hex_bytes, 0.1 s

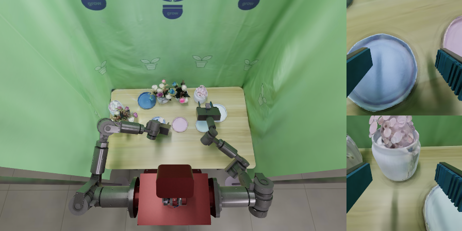R 231 1137 538, -2 54 84, 100 1 1, 74. L -63 1195 417, 15 82 55, 97 0 -26, 73. Camera 1246, 1 93 37, 100 -1 0

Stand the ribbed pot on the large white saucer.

83F7E48247EE8347F100B80080080080080080000D
